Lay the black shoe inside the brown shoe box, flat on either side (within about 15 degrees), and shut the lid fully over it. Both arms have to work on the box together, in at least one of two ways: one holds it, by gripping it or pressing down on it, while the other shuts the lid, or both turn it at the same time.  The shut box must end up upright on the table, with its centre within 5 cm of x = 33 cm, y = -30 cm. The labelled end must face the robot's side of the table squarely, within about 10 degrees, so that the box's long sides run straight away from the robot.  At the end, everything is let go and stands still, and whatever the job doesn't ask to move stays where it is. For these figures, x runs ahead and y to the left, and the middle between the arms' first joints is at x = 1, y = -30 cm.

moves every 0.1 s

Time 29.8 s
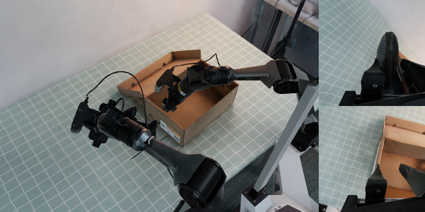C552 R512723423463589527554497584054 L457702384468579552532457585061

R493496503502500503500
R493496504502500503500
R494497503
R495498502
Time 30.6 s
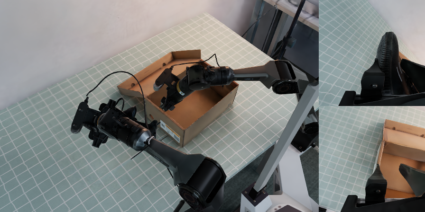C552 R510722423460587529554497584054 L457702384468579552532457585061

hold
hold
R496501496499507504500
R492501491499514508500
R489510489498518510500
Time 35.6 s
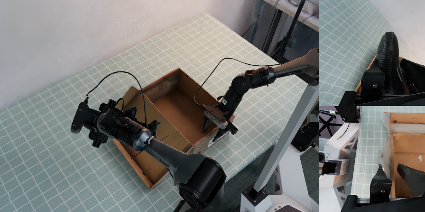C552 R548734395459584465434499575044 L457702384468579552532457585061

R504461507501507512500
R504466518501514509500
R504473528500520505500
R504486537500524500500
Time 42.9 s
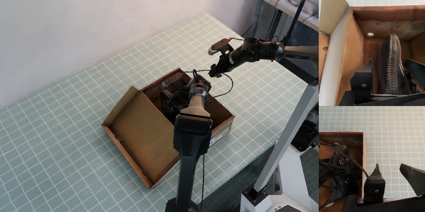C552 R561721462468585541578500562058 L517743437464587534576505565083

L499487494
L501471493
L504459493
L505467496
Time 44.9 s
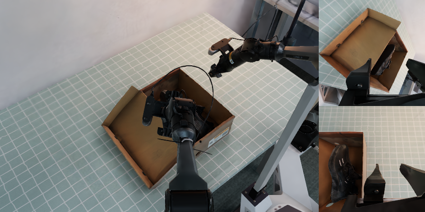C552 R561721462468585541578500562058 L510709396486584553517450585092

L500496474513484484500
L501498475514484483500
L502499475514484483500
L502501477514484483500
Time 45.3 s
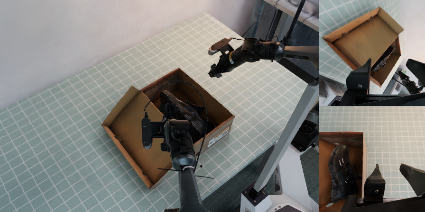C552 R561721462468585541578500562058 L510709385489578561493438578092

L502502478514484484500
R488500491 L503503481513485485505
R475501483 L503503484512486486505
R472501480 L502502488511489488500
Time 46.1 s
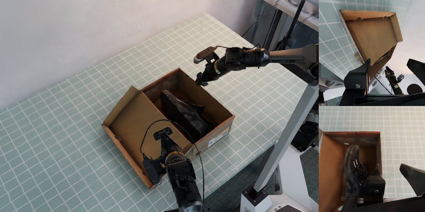C552 R547724453468585541578499562058 L512714371491566575456430557096

R492519492 L504525492509493492500
R495522495 L504530492509493492500
R496518496 L502520496507495494500
R498516496500499500492 L501515498505497496500
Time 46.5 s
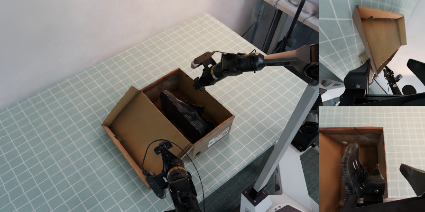C552 R545729452469585542579499561056 L513725368491562578448431550096

R498515496500498500492 L501513499504498498500
R499515497 L501514499504499499500
R499514497 L500512500503500500500
R500511497 L500508501503500500500
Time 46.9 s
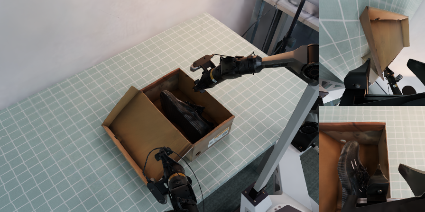C552 R545733452469585542579499561050 L514731366492562578447431549096

R500510496 L500505502503500500500
R500509496 L500504502503499500500
R500509496 L500504502503499500500
R500509497 L500504502503500500500
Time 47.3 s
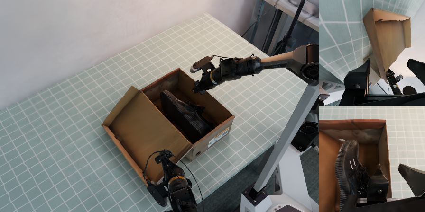C552 R545734452469585542579499561050 L514734366491561579447430549096

R500509497 L500504502
R500507497 L500501502
R500505496 L500498503
R500504496 L500496503
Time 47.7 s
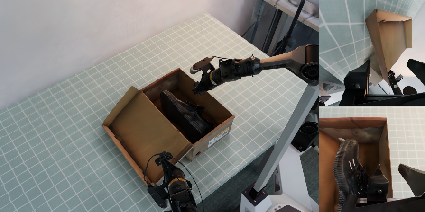C552 R545736452469585542579499561050 L514735365491561579447430548096

R500504496 L500496503
R500504496 L500496503
R500503497 L500497503
R500501498 L500497503
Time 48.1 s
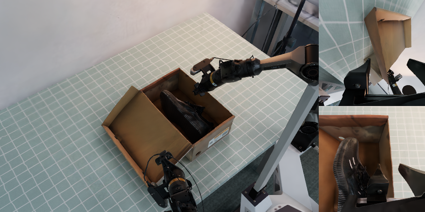C552 R545736452469585542579499562050 L514735366492560580447430547096

L499498502
hold
hold
hold
hold
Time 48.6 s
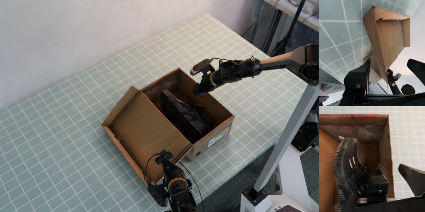C552 R545737452469585541578499562050 L514734366491559580447429547096

R500500500500500501460 L499507504493500498500
R500500500500500501460 L497513508486500497500
R500499500500500500465 L496515514487500498500
R499498501500500500484 L495513519492500499500
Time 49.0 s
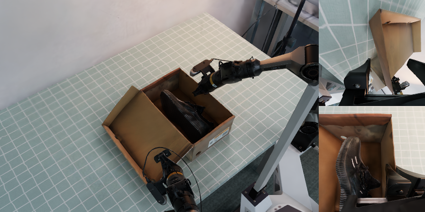C552 R545737451467585541578500563005 L513740368494571571445438557096

R502499502500501499495 L495510521501500502500
R502499502500501499495 L495507521509500504500
R502499502500501499495 L496505517513500505500
R501499502 L497506513514500506500
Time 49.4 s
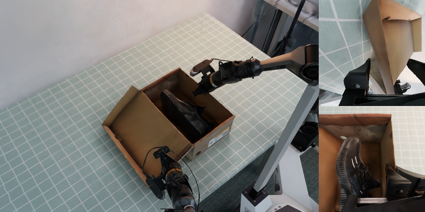C552 R545737451467585541578500562005 L512743374491565576448432552096

R500499502 L498502508509500504500
R500499502 L499499504506500501500
L494486500502503507500
L489476496499507515500
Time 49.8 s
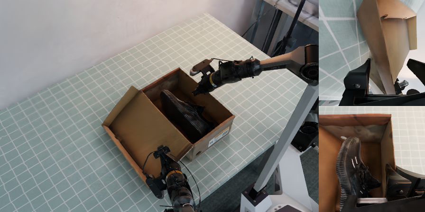C552 R544737451467585541578500562005 L511742376488559580452426548096

L484468492497508522500
L482464490497508525500
L484461490499507526500
L486460489501507526500
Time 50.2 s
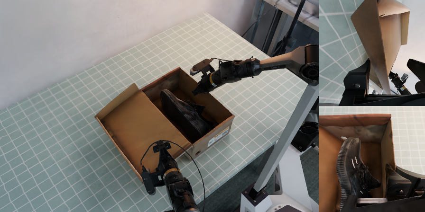C552 R544736451467585541579501562005 L506731373481556581476418552097

L489458489502508526500
L491457489503508526500
L496456491504509525500
L500455493505511524500
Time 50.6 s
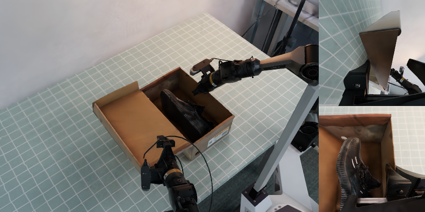C552 R544736451468585541579501561005 L505719370475547585504413549097

L507455496506514522500
L512455499507516520500
L515457501507517518500
L516459503507517518500
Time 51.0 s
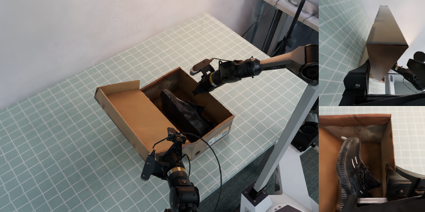C552 R544736451468585541579501561005 L510706370484536592531414539097

L516465506505517518500
L516469510504516518500
L518476514501516518500
L519481517500515519500
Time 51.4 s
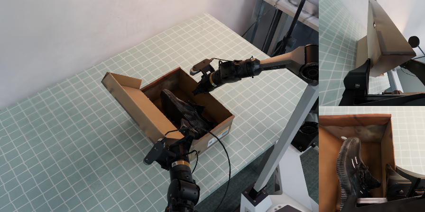C552 R544736451468585541579501561005 L516698374496531595554421528097

L520485519499515520500
L521486521499514521500
L521488523499513522500
L519490523499511523500
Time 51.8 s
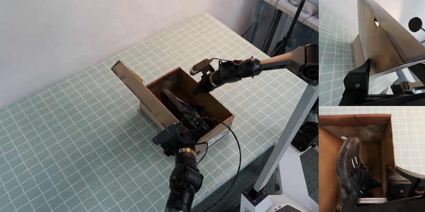C552 R544736451468585541579501562005 L524696381505535593575437520097

L517493524498509523500
L514496524498507523500
L514499525497506524500
L515500526497506524500
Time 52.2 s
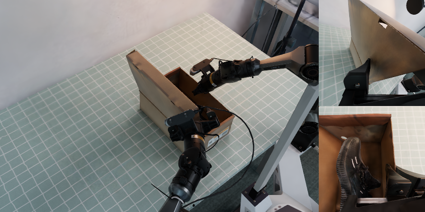C552 R544736451468585541579501562005 L530696388506539592589456513097

L515501527498506524500
L515502528498506525500
L518504528499506525500
L519504528500506525500
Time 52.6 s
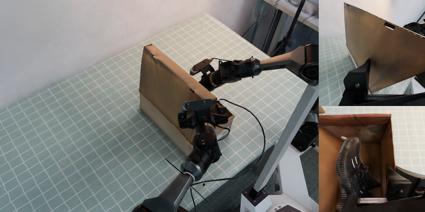C552 R544736451468585541579501562005 L539699398503545589599486503097

R500500500500499500540 L511500519501503517500
R500500500500499500540 L502496510502500509500
R500500498499501502539 L495494504502498503500
R499500496498503503519 L493492502502497501500
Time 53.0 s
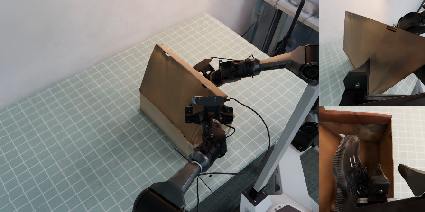C552 R545737452469585542577496564052 L542702401503546589600497499097

R499500496497503503505 L493493502502497501500
R498499496498502503500 L493493502502497501500
R497499497498501502500 L494494502501497501500
R498499497 L495495501
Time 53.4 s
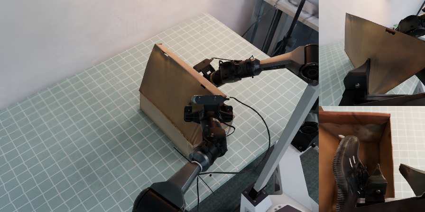C552 R546737452469586542578498562054 L541700402501545589600498500097

R499484498 L496497500
R499468499
R500456501
R501466502
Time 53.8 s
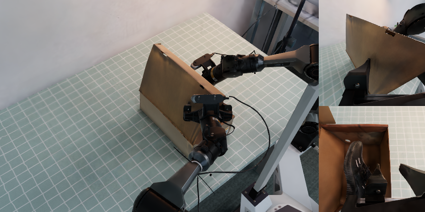C552 R545728451467585540578500562054 L541700402500545589600498501097

R515477509501500499515 L505505505499501504500
R527483516501500499515 L511510510499503509500
R534484520501501499507 L514513514498504512500
R538489521500500498516 L516515515498505514500
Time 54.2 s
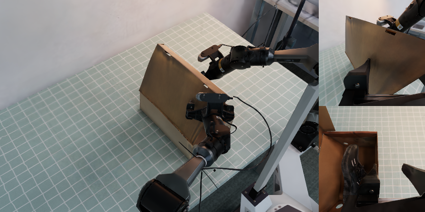C552 R552722456467585541579501562073 L543703405498547588600507499097

R539493521500500498516 L517514514499506514500
R541495521500499498507 L517514514499506515500
R527496514 L513510510499504510500
R525496514500499500516 L514511510499505510500
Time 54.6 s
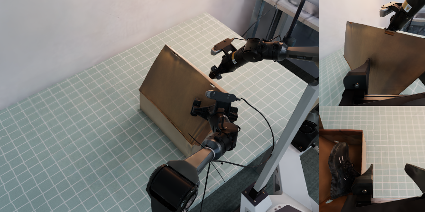C552 R564720461469586541579500562088 L547708409495548587598521494097

R528495517500499501516 L516514510499506511500
R535494521501499500508 L519517512499507513500
R524495515 L516512509499506509500
R511497507 L519517511498508511500
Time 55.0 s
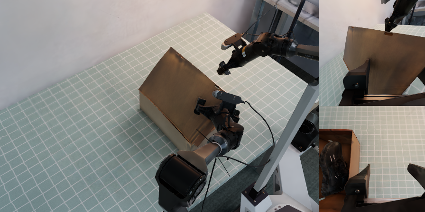C552 R573719467468586541579500562099 L550713412491549586594534490098

R502499502 L523524513497510514500
L529525506497511514500
R500499502 L532521497498510511500
R501499502 L529504486500509503500
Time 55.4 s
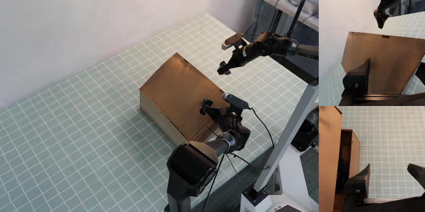C552 R573719467468586541579500562099 L556720413490551585586547482098

R501499501 L524491479502508498500
L512489484503504497500
L499487487503503496500
L493488490503502496500
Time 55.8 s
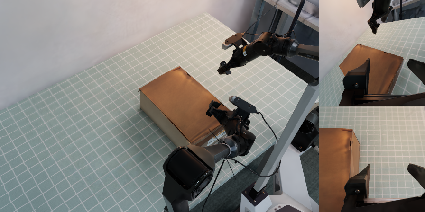C552 R573719467468585541578500562099 L560716409496548588587545479098

L492486491503503496500
L495488493503504496500
L497491494502504497500
L498494495502504498500
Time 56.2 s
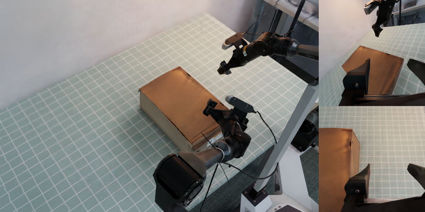C552 R574719467468585541578500562099 L558711407500545589588543479098

L498495495501504498500
L498496495501504498500
L499496495501504498500
L499496495501504499500
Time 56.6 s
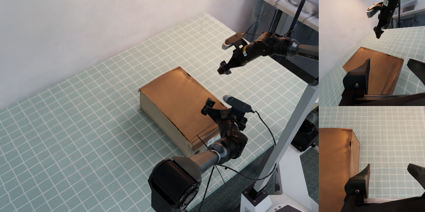C552 R574719467468585541578500562099 L556708406502543590589541479098

L501499496500503499500
L502501497
L502503497
L502503497
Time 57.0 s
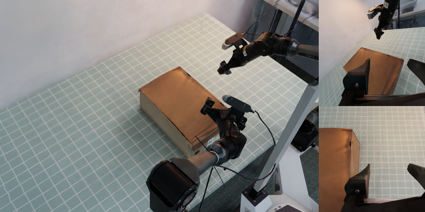C552 R574719467468585541578500562099 L556707406503542591589541478098

L502503498
L502503498
L501502499
hold
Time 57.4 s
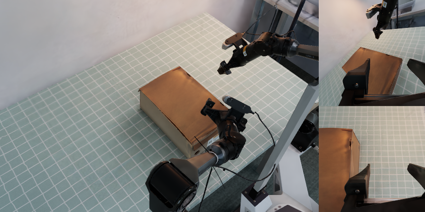C552 R574719467468585541578500562099 L556708405504543590588540476098

hold
hold
hold
hold
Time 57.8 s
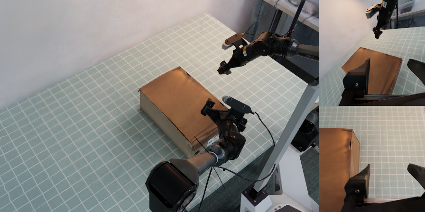C552 R574719467468585541578500562099 L556708405505543590588540476098

hold
hold
hold
hold
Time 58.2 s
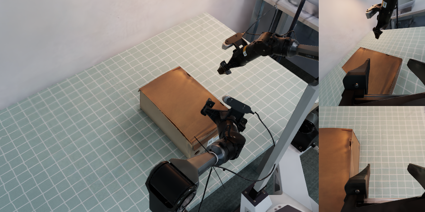C552 R574719467468585541578500562099 L556708405505543590588540476098

hold
hold
hold
hold
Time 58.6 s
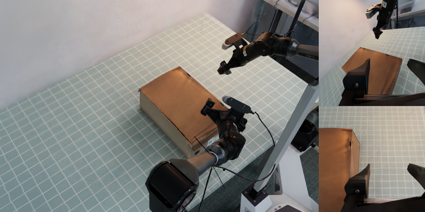C552 R574719467468585541578500562099 L556708405505543590588540476098

done
